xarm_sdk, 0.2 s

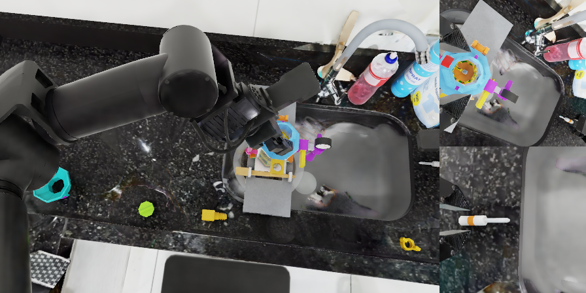R 460 -540 29, 1 -25 -97, 100 4 0, 28. L 421 -52 220, 24 -44 -87, -87 -49 1, 58. Camera 160 48 884, 31 4 -95, 12 -99 0
right.set_servo_cartesian([460.3, -540.1, 28.7, -180.0, 14.2, 92.2])
right.set_gripper_position(231)
left.set_servo_cartesian([420.8, -52.2, 219.8, 179.4, -29.8, -60.1])
left.set_gripper_position(478)

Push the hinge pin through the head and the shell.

right.set_servo_cartesian([460.5, -539.1, 22.7, -179.9, 14.2, 92.5])
right.set_gripper_position(233)
left.set_servo_cartesian([420.7, -49.1, 228.9, 179.7, -30.1, -60.2])
left.set_gripper_position(484)
